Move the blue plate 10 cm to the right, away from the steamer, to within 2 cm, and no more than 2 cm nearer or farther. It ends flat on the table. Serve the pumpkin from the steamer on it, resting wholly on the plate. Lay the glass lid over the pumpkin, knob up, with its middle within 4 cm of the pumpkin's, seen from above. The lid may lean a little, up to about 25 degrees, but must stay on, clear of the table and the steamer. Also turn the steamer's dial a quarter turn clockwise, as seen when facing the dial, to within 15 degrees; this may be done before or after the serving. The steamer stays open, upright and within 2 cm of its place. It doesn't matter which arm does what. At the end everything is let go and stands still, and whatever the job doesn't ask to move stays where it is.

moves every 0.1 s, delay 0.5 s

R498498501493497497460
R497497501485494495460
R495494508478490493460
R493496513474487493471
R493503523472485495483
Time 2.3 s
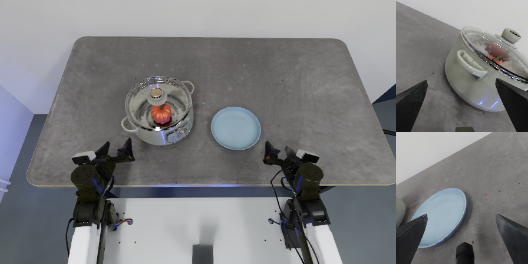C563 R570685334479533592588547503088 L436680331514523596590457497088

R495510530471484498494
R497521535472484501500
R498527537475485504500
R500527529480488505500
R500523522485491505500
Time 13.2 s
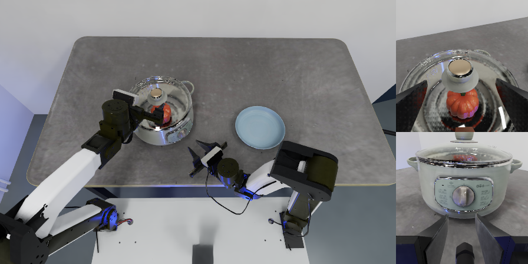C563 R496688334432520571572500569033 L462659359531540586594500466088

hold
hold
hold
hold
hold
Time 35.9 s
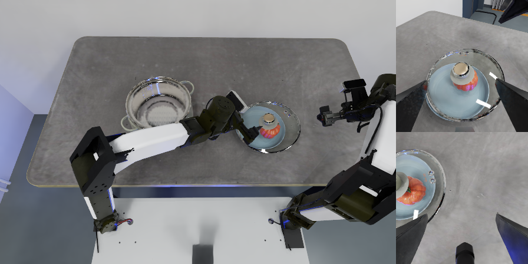C563 R610665352489589544598501522088 L545662347577544546552500414087

hold
hold
hold
hold
hold
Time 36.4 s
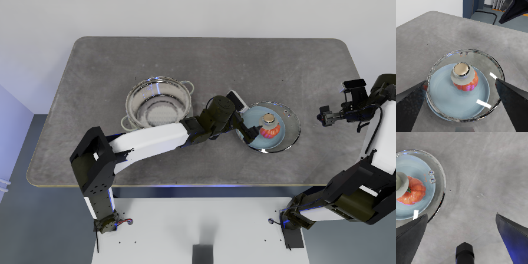C563 R610665352489589544598501522088 L545662348577544547552500415087

hold
hold
hold
hold
hold
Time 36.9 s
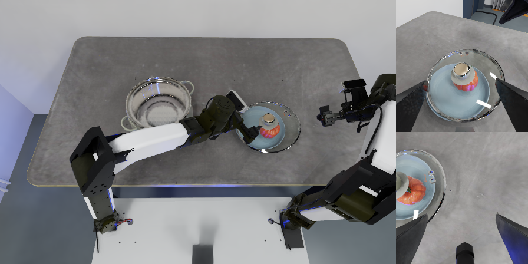C563 R610665352489589544598501522088 L545662348577544547552500415087

hold
hold
hold
hold
hold
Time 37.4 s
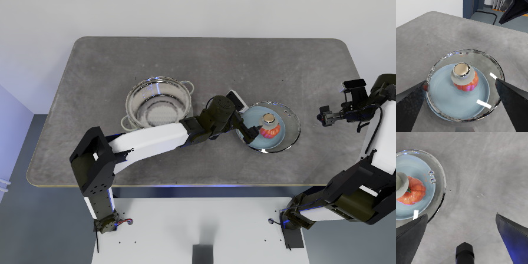C563 R610665352489589544598501522088 L545662348577544547552500415087

done
